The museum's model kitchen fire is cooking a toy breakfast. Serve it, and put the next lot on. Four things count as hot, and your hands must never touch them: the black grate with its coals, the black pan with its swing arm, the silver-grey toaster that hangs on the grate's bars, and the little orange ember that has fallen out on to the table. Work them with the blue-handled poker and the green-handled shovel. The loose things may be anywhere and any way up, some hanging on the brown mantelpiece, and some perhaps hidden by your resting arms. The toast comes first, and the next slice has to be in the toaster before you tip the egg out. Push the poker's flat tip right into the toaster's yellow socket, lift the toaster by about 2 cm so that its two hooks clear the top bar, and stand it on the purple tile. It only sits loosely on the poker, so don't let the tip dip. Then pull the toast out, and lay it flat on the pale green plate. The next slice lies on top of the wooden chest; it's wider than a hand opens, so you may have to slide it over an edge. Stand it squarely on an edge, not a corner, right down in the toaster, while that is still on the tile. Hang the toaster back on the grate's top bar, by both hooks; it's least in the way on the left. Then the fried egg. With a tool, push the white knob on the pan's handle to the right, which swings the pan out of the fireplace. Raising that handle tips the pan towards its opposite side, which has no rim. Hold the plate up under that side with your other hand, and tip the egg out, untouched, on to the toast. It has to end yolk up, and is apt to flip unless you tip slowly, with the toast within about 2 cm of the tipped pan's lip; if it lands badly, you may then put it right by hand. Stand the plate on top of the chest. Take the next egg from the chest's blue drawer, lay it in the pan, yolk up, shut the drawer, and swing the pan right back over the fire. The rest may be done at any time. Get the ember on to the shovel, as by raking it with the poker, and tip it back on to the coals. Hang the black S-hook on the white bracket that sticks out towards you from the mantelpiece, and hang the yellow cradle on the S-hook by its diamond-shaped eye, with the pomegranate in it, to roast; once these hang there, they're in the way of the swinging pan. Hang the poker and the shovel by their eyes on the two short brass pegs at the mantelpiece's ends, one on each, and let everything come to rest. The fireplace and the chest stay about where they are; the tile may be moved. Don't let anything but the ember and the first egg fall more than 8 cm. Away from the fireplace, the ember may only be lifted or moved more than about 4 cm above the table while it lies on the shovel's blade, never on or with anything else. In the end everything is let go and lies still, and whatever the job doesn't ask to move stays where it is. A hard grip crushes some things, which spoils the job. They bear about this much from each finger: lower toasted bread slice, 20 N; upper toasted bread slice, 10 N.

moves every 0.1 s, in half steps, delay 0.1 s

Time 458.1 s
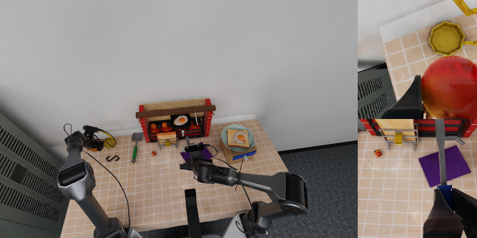C549 R509684350487579560598503518018 L371707391498590543597513478073

L473526570545548461500
L480512553544538471500
L485500541540528479500
L498492522525518486500
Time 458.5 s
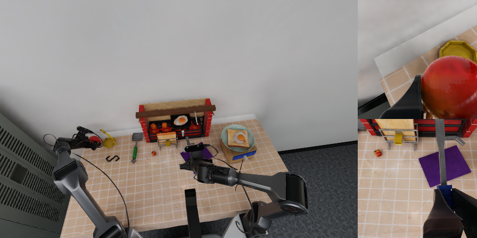C549 R509684350487579560598503518018 L363714402525577559591502459073

L505486510515510491500
L510484503506506494500
L512486501504506494500
L510486499502504494500
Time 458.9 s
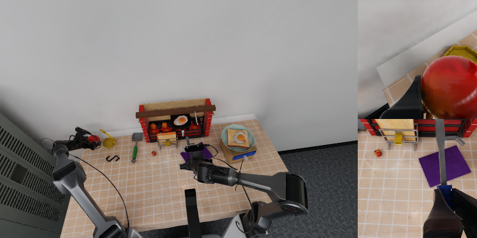C549 R509684350487579560598503518018 L362715404529572563589503455073

L510488499502504494500
L510488499502504494500
L510488499502504494500
L510488499502504494500
L510488497502504494500
L510490497502504494500
L510490497502504494500
L510490497502502494500
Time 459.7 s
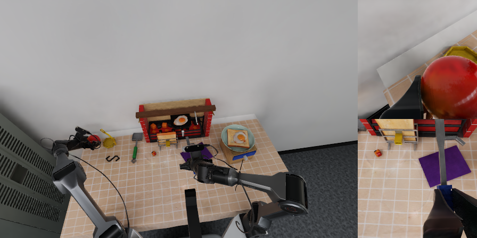C549 R509684350487579560598503518018 L362715404530571564589503455073

L510490497502502494500
L510490497500502494500
L510490497500502494500
L526494504507504490500
L541498513513506487500
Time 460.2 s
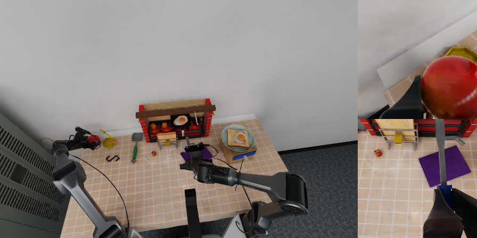C549 R509684350487579560598503518018 L363714404530571564589503454073

L553502518519508485500
L556500524521508486500
L560500527519506487500
L558500529517504489500
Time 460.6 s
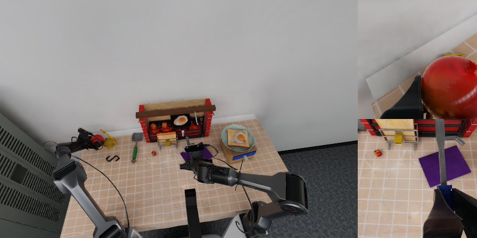C549 R509684350487579560598503518018 L368716406535564569588502453073

L545498519511504491500
L539498517508502495500
L537500515504502494500
L535502513
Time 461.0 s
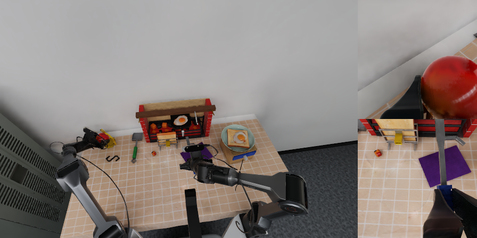C549 R509684350487579560598503518018 L374717410537560571588503452073

L529496510
L523500508
L518504505
L516508503
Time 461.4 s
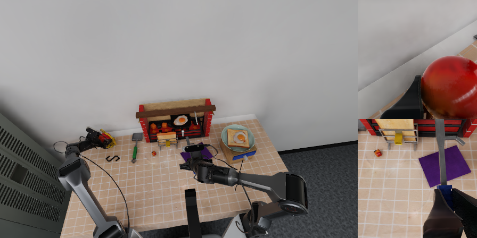C549 R509684350487579560598503518018 L377719411537559571588503452073

L514512501
L516514501
L514508501
L514502501
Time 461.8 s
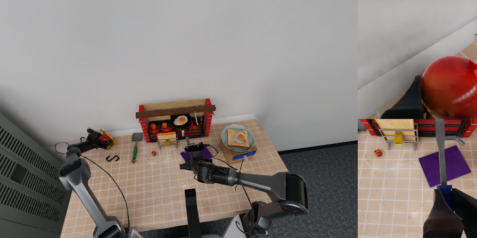C549 R509684350487579560598503518018 L377721411537559572588503452073

L512502501
L512502499
L512502499
L512502499
L512502499
L512502499
L510502499
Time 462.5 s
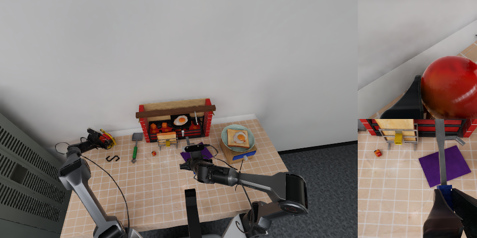C549 R509684350487579560598503518018 L378721412537558572588503452073

L510502499
L508502499
L508502499
L508502499
L508502499
L508502499
L506502498
L506502498
L504502498
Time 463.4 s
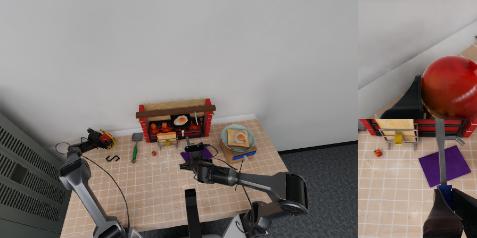C549 R509684350487579560598503518018 L378721412538558572588502452073

L504502498
L504502498
L504502498
L504502498
L504502498
L504502498
L504502498
L504502498
hold
L504502498500502500514
L502502498500502500509
L502500498500500500505
L498492500
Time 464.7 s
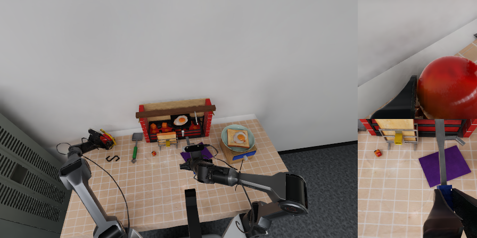C549 R509684350487579560598503518018 L379722411539558571588501452083

L496490502
L496490502
L496490502
L496488502
L485474483
L475460462
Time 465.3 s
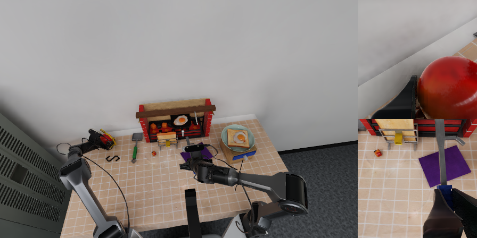C549 R509684350487579560598503518018 L379722411539558571587501451083

L468446447
L457434438
L469430429494498504500
L486430423484496503500
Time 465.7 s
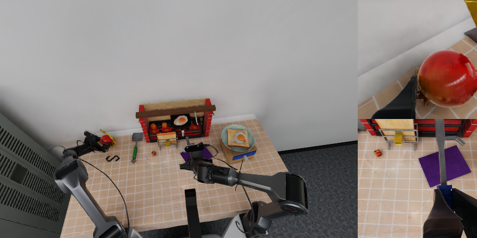C549 R509684350487579560598503518018 L377717403540558571587499452083

L542450421460486503500
L588468423442476504500
L615484439439462509500
L626490456447454516500
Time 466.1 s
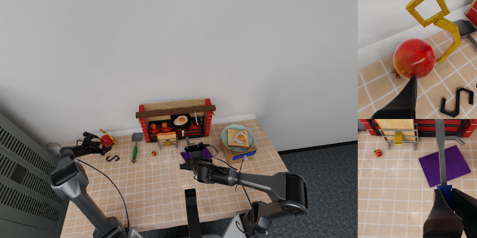C549 R509684350487579560598503518018 L386711390537573558590488459083

L621488471466448521500
L614482485484448523500
L605472490500454522500
L599464492510460521500
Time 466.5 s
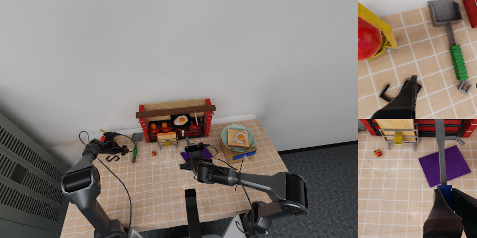C549 R509684350487579560598503518018 L410712383518588543598488483083

L573484510515472519500
L548508530519480517500
L519524546517488511500
L502534552515492507500
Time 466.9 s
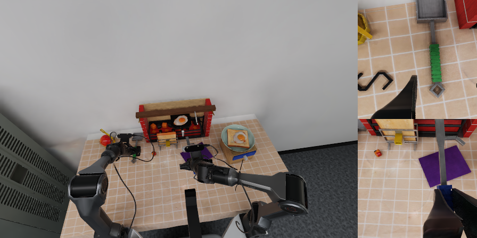C549 R509684350487579560598503518018 L424713382503589546600499496083

L495520542512496503500
L493498534512498501500
L494480528512500501500
L494474528514500501500
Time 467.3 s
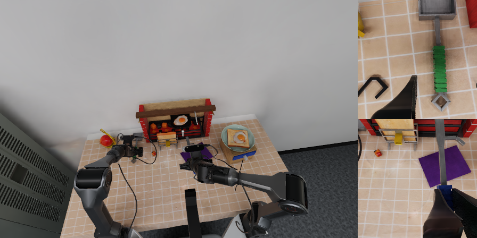C549 R509684350487579560598503518018 L424720384500589545600500499083

L496474528514500501500
L496474528514500501500
L494474528512500501500
L494476526512500501500
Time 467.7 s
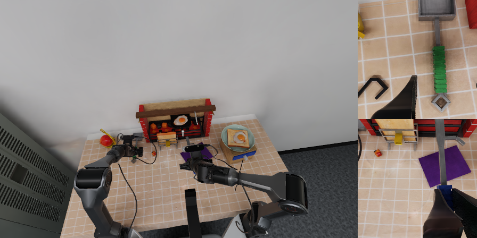C549 R509684350487579560598503518018 L424720384500589546600501498083

L494476526512500501500
L496476524512498501500
L494476526512498501500
L494476526512498501500
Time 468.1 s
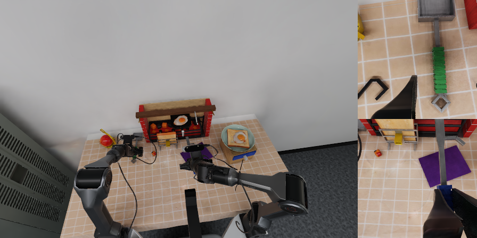C549 R509684350487579560598503518018 L424720384500589546600501498083

L494476526512500501500
L494476526512500501500
L494476524512500503500
L494476524512500501500
L494476526512500501500
L493492534512500501494
L495504542514498501494
